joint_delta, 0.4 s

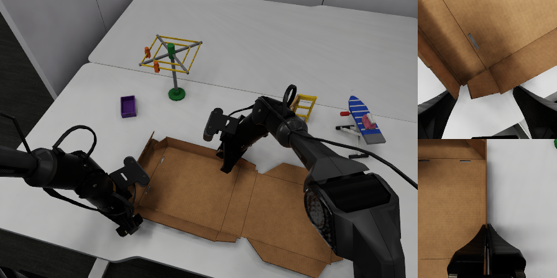R joints 27 139 -108 27 53 -71, 428 16 40, 4 45 -89, 100 -6 1, 2. L joints -25 96 -32 2 23 5, 220 204 21, 11 -3 -99, -58 -82 -4, 95. Camera 5 -61 689, 57 15 -81, 25 -97 0

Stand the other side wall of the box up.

R513468566492428487498 L568522435383559670499
